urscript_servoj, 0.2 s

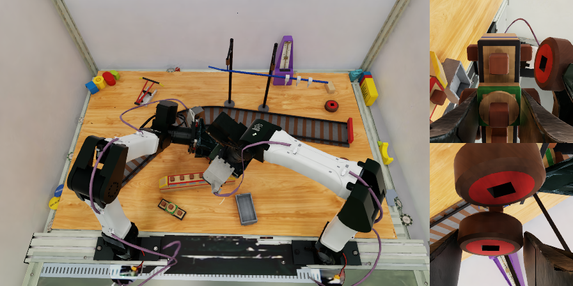R joints 56 95 88 -61 11 -91, 265 -26 184, 35 20 -91, 50 79 37, 51. L joints -20 101 52 9 65 -54, 281 31 141, 1 -97 -26, 1 -26 97, 31. Camera -178 10 953, 51 3 -86, 2 -100 -2
servoj([0.9851, 1.6604, 1.5279, -1.0671, 0.1871, -1.5886]) # right
rq_move(106) # right
servoj([-0.3477, 1.7564, 0.9154, 0.1534, 1.1310, -0.9394]) # left
rq_move(164) # left

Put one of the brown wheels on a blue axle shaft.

servoj([0.9810, 1.6659, 1.5154, -1.0573, 0.1871, -1.5924]) # right
rq_move(141) # right
servoj([-0.3476, 1.7564, 0.9165, 0.1534, 1.1310, -0.9394]) # left
rq_move(201) # left
